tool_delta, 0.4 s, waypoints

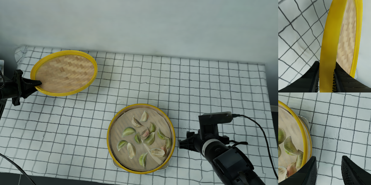R 177 593 92, -3 90 44, 100 0 8, 33. L -395 619 283, 54 69 49, 40 -72 57, 13. Camera 773, -1 93 38, 100 1 0

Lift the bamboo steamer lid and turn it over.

R508467504517493495501 L468536509492495470487
